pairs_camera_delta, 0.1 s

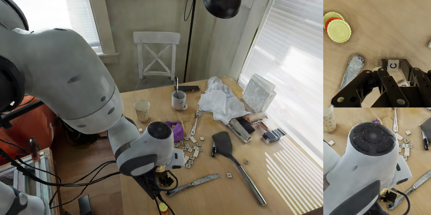R -13 309 701, -1 72 70, -73 -49 49, 33. Camera 723, 1 -72 -70

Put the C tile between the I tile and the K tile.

position x=-1 y=-1 z=-2 rotation rx=+0.0 ry=+0.2 rz=+0.2 grip=-1
